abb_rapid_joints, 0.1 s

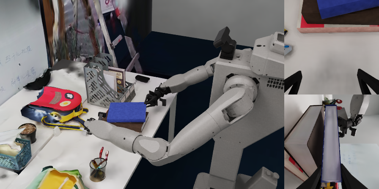R joints -35 -54 64 87 47 39 -23, 576 -124 108, 27 96 -7, 4 6 100, 28. L joints 52 40 -56 -61 14 11 71, 720 213 95, 6 -64 -77, -100 -10 0, 89. Torso joints -345. Base. Camera -37 1471 1360, 31 -77 -56, -93 -37 0
T_ROB_R: MoveAbsJ [-34.7,-53.8,63.6,86.8,47.3,39.4,-23.4], vmax, fine, tool0;
T_ROB_R: g_MoveTo 28.3;
T_ROB_L: MoveAbsJ [52.3,39.6,-56.1,-61.2,14.5,10.8,71.1], vmax, fine, tool0;
T_ROB_L: g_MoveTo 88.7;
Set_torso [-345.0];
Set_base [0.0,0.0,0.0];

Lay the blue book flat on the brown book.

T_ROB_R: MoveAbsJ [-34.2,-52.7,63.5,85.2,48.6,38.9,-26.0], vmax, fine, tool0;
T_ROB_R: g_MoveTo 0.0;
T_ROB_L: g_MoveTo 89.6;
